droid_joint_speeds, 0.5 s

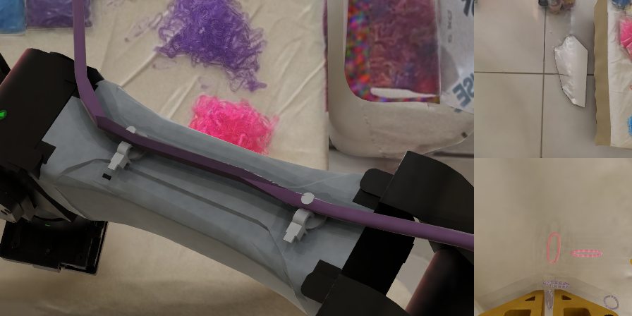R joints 59 124 91 -61 1 -19, 205 24 12, -1 -6 -100, 98 -22 0, 1. L joints 12 76 98 -84 5 12, 270 351 306, 48 1 -88, -1 -100 -2, 93. Camera 54 2 790, 25 -13 -96, -1 -99 13

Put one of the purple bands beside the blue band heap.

[-0.11, 0.21, 0.65, -0.39, -0.01, 0.84, 1.00, 0.00, 0.00, 0.00, 0.00, 0.00, 0.00, 0.00]
